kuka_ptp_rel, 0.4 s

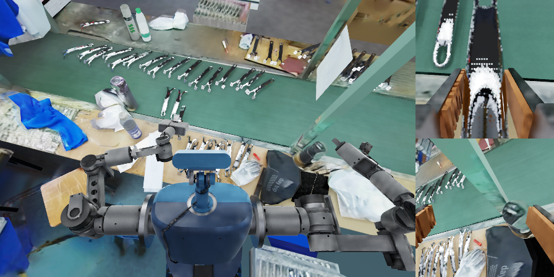R joints 112 -3 -114 102 119 57, 239 -491 412, 79 0 -62, -34 -84 -42, 68. L joints -16 72 -94 -34 72 -75, 519 141 71, 69 -11 -71, -17 -99 0, 26. Camera -26 -15 1078, 40 0 -92, 0 -100 0

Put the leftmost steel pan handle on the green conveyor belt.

L: PTP_REL {A1 -3.12, A2 9.88, A3 25.52, A4 -11.16, A5 -15.76, A6 18.82}
L: GRIP(9.9)
